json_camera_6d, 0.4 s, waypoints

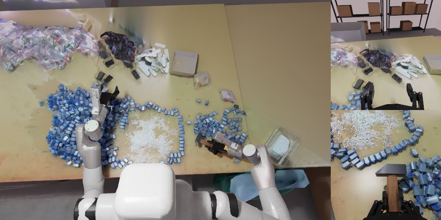R 238 188 1232, -65 -6 76, 47 -82 33, 25. L -287 -111 1153, 11 -79 60, 99 9 -7, 70. Camera 1291, 0 -38 -93
{"right": {"position": [0.238, 0.188, 1.232], "rotation": [-0.604, -0.568, -0.559, 0.467, -0.821, 0.330], "gripper": 0.025}, "left": {"position": [-0.287, -0.111, 1.153], "rotation": [-0.006, -0.605, -0.796, 0.994, 0.086, -0.073], "gripper": 0.070}}

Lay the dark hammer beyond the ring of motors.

{"right": {"position": [0.196, 0.134, 1.236], "rotation": [-0.608, -0.563, -0.560, 0.458, -0.825, 0.332], "gripper": 0.000}, "left": {"position": [-0.287, -0.111, 1.153], "rotation": [-0.006, -0.605, -0.796, 0.994, 0.086, -0.073], "gripper": 0.070}}
